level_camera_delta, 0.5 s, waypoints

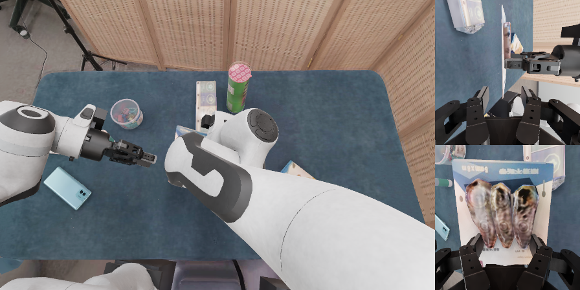R -70 698 230, -45 89 8, 89 46 -6, 62. L -193 642 217, 85 50 -14, 50 -87 -7, 46. Camera 862, -1 93 38, 100 1 0

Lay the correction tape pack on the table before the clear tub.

R498491507496507505460 L500500499500500499501
